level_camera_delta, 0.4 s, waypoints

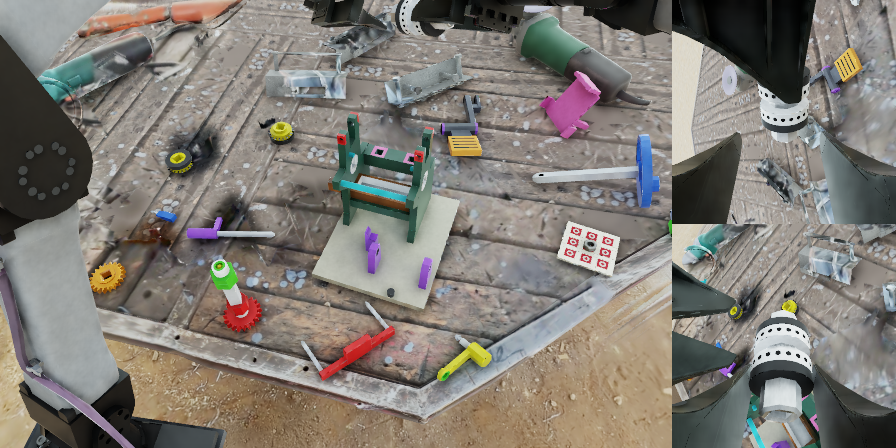R 92 280 527, -62 31 72, 76 47 45, 44. L 38 258 528, 86 50 11, -35 73 -60, 59. Camera 558, -6 78 62, 100 8 0

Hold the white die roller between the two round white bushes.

R500500500500500500456 L515528504497498504501
